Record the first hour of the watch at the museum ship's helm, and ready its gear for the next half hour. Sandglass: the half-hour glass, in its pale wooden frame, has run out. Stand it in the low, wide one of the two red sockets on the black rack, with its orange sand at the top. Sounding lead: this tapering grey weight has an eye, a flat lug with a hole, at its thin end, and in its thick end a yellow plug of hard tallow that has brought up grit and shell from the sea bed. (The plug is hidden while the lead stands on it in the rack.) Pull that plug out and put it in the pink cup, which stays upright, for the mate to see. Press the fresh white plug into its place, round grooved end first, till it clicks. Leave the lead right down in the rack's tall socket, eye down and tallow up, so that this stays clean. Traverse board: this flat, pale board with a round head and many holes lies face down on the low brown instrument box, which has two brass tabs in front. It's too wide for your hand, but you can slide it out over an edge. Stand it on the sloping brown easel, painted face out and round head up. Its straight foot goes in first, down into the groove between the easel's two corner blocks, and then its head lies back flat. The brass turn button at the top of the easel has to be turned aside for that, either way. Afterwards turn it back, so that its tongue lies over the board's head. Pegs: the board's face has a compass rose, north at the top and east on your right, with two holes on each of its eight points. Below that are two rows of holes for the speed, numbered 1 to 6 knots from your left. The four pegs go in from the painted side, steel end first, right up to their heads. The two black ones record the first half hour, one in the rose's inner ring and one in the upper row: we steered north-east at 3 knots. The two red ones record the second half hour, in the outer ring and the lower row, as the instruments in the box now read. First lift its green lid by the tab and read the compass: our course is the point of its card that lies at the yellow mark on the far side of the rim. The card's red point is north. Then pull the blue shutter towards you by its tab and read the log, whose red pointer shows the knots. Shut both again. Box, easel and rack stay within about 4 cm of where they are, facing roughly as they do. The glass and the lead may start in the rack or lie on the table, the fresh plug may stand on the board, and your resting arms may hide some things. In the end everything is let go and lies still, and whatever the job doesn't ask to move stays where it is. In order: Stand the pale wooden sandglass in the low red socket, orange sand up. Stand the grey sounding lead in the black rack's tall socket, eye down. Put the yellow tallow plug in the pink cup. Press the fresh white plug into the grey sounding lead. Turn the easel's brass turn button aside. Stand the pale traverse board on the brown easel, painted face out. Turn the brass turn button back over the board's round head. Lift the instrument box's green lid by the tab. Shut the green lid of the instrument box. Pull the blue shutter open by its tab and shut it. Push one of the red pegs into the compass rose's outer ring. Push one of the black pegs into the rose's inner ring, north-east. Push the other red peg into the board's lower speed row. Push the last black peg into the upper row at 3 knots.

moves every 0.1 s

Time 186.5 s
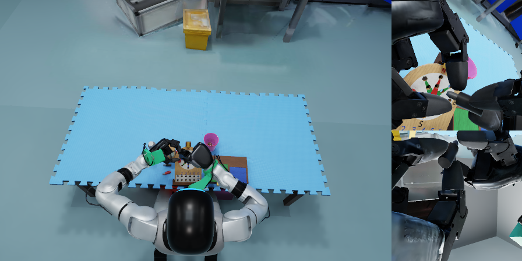C559 R495723349446568549430431519011e563722303 L490728353587537468456529415015e432704307

L500500500500500500507
L500500500500500500506
L500500500500500500505
L500500500500500500505
L500500500500500500505
L500500500500500500505
L500500500500500500505
L500500500500500500505
L491497503500500500505
L483493506500500500505
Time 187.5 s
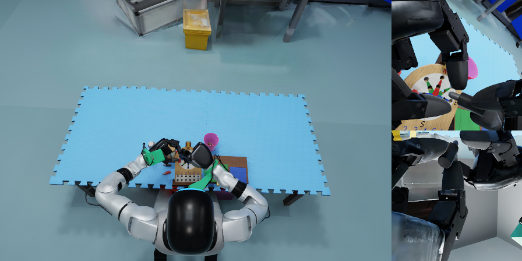C559 R495723349446568549430431519011e563722303 L490728353587538468456528415017e432703307

R503506503502504494492 L474494507500497502500
R506513505503508488492 L471496507500495504500
R509518507504510484492 L475510501498491509500
R509518507504511483492 L481522495496489512500
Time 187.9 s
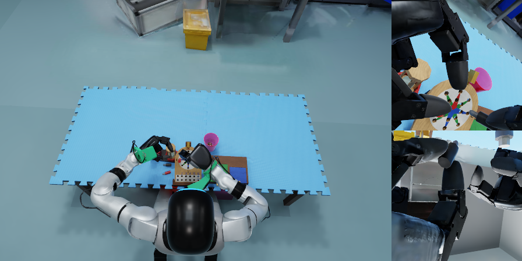C559 R497728350460574554423441524011e563723302 L479728355587544475462525411017e429700304

R509518507504511483493 L487534489495487516500
R509517506505512483493 L491540486494487517500
R508516506505511484493 L492543487494487517500
R508516505505511484493 L492545488494487517500
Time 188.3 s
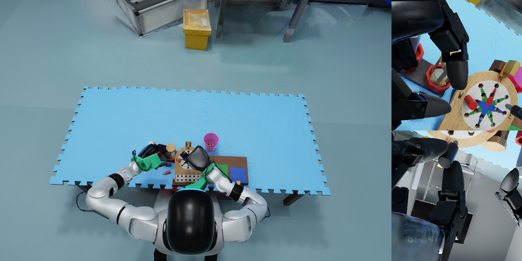C559 R501735352484578560416457533011e562723302 L476740352580558486473514405017e427699301

R505510503504507489493 L493533492495492512500
R505509505504507490493 L494530492496493511500
R505509505503506491493 L495528493496493510500
R504510506503506491493 L496530491496493511500
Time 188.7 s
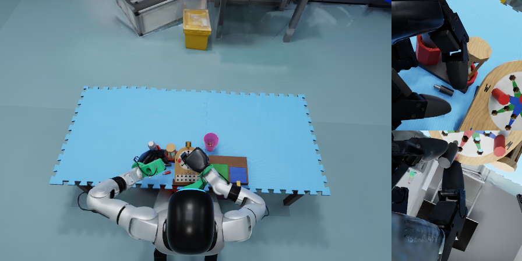C559 R503738354497578562414466539011e561724303 L473748351574567492481509402018e427700301

R502506504503504494493 L497522492497495508500
R500503504503502497493 L497519493497496507500
R499502504 L498517493497497506500
R499502505 L499517493497497506500
